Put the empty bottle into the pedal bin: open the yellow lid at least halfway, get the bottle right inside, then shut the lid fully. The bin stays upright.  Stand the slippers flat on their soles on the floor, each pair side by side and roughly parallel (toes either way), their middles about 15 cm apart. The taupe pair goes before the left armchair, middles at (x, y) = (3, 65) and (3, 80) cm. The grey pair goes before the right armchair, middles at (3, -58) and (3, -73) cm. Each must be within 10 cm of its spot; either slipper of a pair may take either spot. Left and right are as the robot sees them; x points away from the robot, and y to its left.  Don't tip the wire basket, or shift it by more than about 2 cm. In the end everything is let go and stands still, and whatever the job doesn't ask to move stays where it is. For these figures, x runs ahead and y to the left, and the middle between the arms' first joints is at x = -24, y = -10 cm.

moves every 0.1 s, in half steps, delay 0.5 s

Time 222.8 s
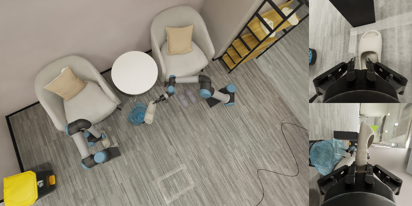C576 R496972367416505446499400492020 L317999270549587491421540454032

L572352560495504490500
L600306564493506486500
L626276557491506485500
L604320538493506486500
L613318519491506487500
L612330501489506489500
L610340489489506489500
L591370485491504490500
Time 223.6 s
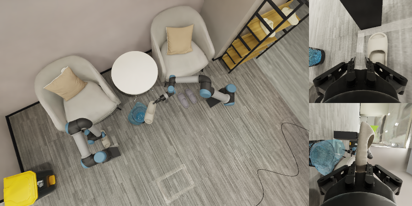C576 R496972367416506446499400492020 L324999277552585489422542454032

L563412484494504494500
L537448488
L519474491
L510488495
L504494496
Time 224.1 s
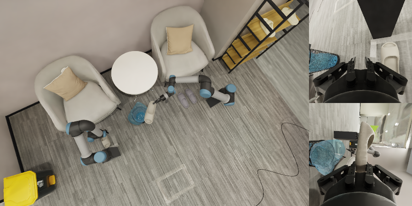C576 R496972367416506446499400492020 L341999281557580484423545455032

L502496498
hold
hold
hold
L502500506
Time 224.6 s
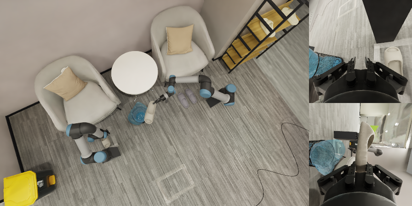C576 R496972367416506446499400492020 L347999279558579481423546455032

L508492526500502502500
L515482555498506504500
L527464591498510506500
L544442626499516510500
L565412652499520512500
L588380669499522514500
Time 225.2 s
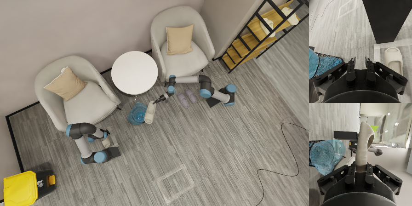C576 R496972367416506446499400492020 L347999279558579481423546455032

L613348674499524516500
L594372633499520514500
L609348622501520514500
L621324607501520514500
L638296596503522516500
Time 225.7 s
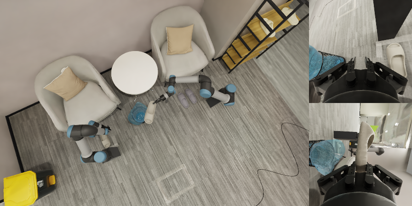C576 R496971367416506446499400492020 L352999293554581476419542459032

L610332572503518512500
L615320553503518512500
L610320535503516510500
L607318522505516510500
L595332510505514510500
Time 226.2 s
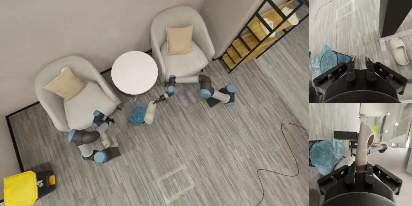C576 R496971367416506446499400492020 L368999314545584470412536468032

L572368504504510508500
L548410501502506506500
L526446500
L514472503
L506486504
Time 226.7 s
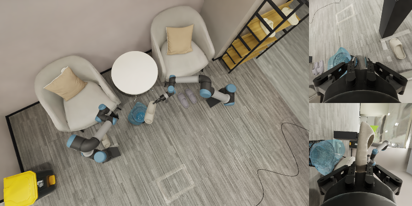C576 R496971367416506446499400492020 L386984322537587467408531477032

L502494504
L502496504
L500498504
hold
hold
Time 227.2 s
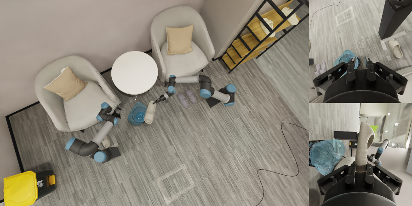C576 R496971367416506446499400492020 L393971321533588467406528480032

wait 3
L506498506
L523492519500504500500
L552480539500506500500
L590468561500510502500
L627458583500512502500
L666448596500516504500
L702440602500518504500
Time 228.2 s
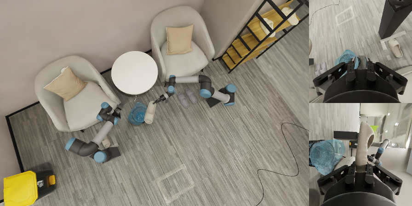C576 R496971367416506446499400492020 L393970322533588467406528481032

L732436600500520504500
L687452573500516504500
L704452562500518504500
L719454549500518504500
L745452537500520504500
